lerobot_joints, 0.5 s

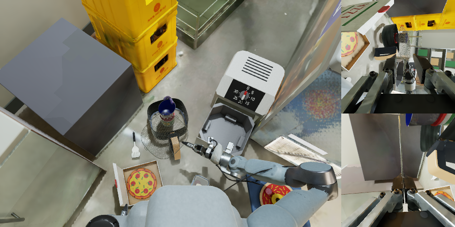R joints -14 38 -82 90 135 2 -42, 385 -19 268, 41 90 -17, 1 -19 -98, 2. L joints 154 -50 -18 -116 -113 -25 57, 69 235 341, 94 -15 -31, 30 -7 95, 30. Camera 74 31 1449, 37 2 -93, 2 -100 -1
{"right_j1.pos": -13.8, "right_j2.pos": 38.5, "right_j3.pos": -82.4, "right_j4.pos": 89.6, "right_j5.pos": 134.9, "right_j6.pos": 2.0, "right_j7.pos": -41.8, "right_grip.pos": 2, "left_j1.pos": 154.3, "left_j2.pos": -50.1, "left_j3.pos": -17.6, "left_j4.pos": -116.0, "left_j5.pos": -113.4, "left_j6.pos": -24.7, "left_j7.pos": 57.2, "left_grip.pos": 30}

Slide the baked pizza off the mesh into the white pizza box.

{"right_j1.pos": -21.9, "right_j2.pos": 44.5, "right_j3.pos": -74.5, "right_j4.pos": 85.0, "right_j5.pos": 141.9, "right_j6.pos": 10.2, "right_j7.pos": -42.8, "right_grip.pos": 0, "left_j1.pos": 154.3, "left_j2.pos": -50.1, "left_j3.pos": -17.6, "left_j4.pos": -116.0, "left_j5.pos": -113.4, "left_j6.pos": -24.7, "left_j7.pos": 57.2, "left_grip.pos": 30}
